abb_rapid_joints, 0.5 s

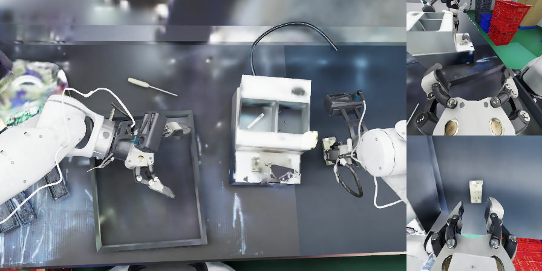R joints -133 37 110 -97 31 15 43, 424 -378 49, 16 2 -99, 12 -99 0, 50. L joints 10 -64 15 -64 48 -55 39, 399 -36 117, -28 -94 -19, -96 27 7, 120. Camera 285 3 958, 20 -9 -98, -4 -100 9
T_ROB_R: MoveAbsJ [-132.9,37.1,110.2,-97.4,31.2,14.7,43.2], vmax, fine, tool0;
T_ROB_R: g_MoveTo 49.9;
T_ROB_L: MoveAbsJ [9.6,-64.0,14.7,-63.9,48.0,-55.4,39.3], vmax, fine, tool0;
T_ROB_L: g_MoveTo 120.2;

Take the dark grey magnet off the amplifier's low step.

T_ROB_R: MoveAbsJ [-114.7,32.6,108.5,-114.7,34.5,31.5,51.0], vmax, fine, tool0;
T_ROB_R: g_MoveTo 64.4;
